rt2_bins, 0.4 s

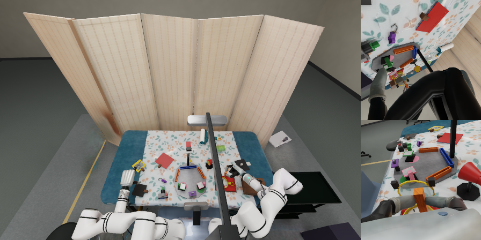R 364 -270 134, -3 89 -46, 98 -6 -18, 13, tips 2 97 110, -11 114 140, -15 84 77, -31 79 71, -50 84 67. L 342 371 208, 46 -70 -55, 84 15 52, 102, tips 35 67 144, 43 157 141, 39 79 81, 55 75 68, 71 79 61. Camera -112 74 1216, 70 -1 -72, -2 -100 -1

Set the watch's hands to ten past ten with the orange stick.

0 153 119 106 53 117 155 255 128 128 128 128 128 128 128 128 128 128 128 128 128 128 128 128 128 128 128 128 128 0 128 128 128 128 128 128 128 128 128 128 128 128 128 128 128
